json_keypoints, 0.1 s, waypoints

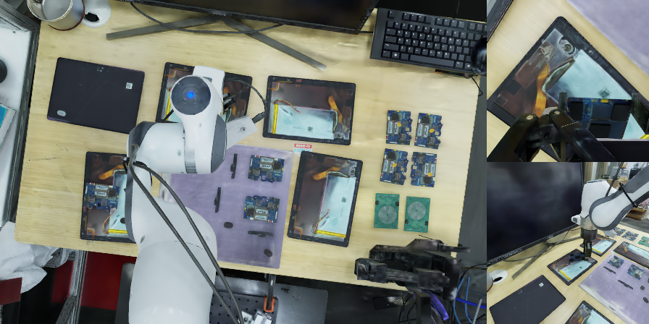R 614 94 79, -2 -2 -100, -65 76 -1, 65. Camera 522 1 1103, -1 0 -100, 13 -99 0
{"arm": {"points": [616.5, 96.5, 199.4, 641.9, 61.2, 79.8, 586.9, 126.2, 79.2]}}

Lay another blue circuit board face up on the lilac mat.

{"arm": {"points": [599.0, 120.6, 218.1, 611.1, 73.3, 103.7, 553.3, 103.7, 103.6]}}
